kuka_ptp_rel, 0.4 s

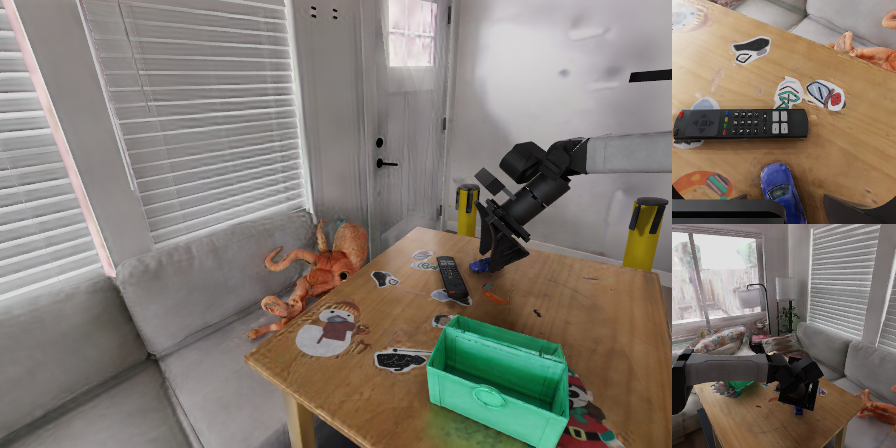R joints -16 155 147 -52 -34 -44, 592 -102 23, 55 42 -72, 61 -80 0, 74. Camera 355 521 358, 71 -61 -36, -67 -74 -8

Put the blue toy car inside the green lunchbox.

PTP_REL {A1 -0.04, A2 -0.10, A3 -0.28, A4 0.10, A5 -0.01, A6 -0.03}
GRIP(74.0)
